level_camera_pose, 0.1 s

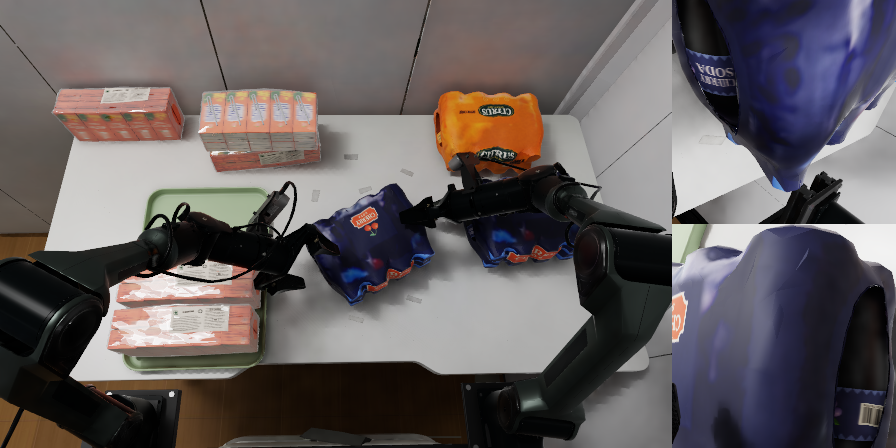R 177 763 359, -77 63 9, 60 66 45, 100. L -17 739 242, 77 64 2, 59 -72 36, 99. Camera 862, 2 92 40, 100 -2 0
R544691340423563509560566545100 L496685311577564502559428536099

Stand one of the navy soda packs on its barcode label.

R545691340423564509560566545100 L497687312578563503558426534100
